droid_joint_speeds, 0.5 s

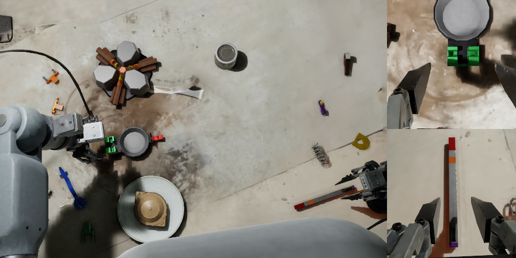R joints -80 39 15 65 -11 43 -62, 143 -371 44, -12 60 -79, 98 20 0, 37. L joints 64 -68 -26 -83 47 -1 80, 349 223 71, 2 -37 -93, -100 -4 -1, 70. Camera 117 19 1204, 20 -3 -98, -14 -99 0

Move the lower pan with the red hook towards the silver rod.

[0.00, 0.00, 0.00, 0.00, 0.00, 0.00, 0.00, 0.64, -0.03, 0.08, 0.16, 0.10, -0.10, 0.05, -0.15, 0.31]
